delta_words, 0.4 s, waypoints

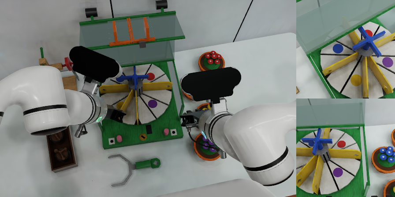R 109 623 252, -9 86 50, 98 0 18, 14. L -85 652 272, 17 92 36, 90 0 -43, 19. Camera 782, 0 90 43, 100 0 0

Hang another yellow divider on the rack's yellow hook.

R right 0 tipaway 0 open 1 L right 17 down 55 away 37 tipaway 8 tipright 4 close 1
